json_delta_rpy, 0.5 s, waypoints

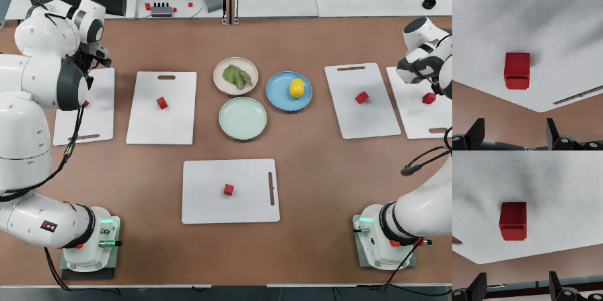R 528 -845 105, -24 -70 -68, 95 -32 0, 67. L 530 649 105, -58 46 -68, -63 -78 1, 67. Camera -92 26 1038, 36 1 -93, -1 -100 -1

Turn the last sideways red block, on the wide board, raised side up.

{"done": true}
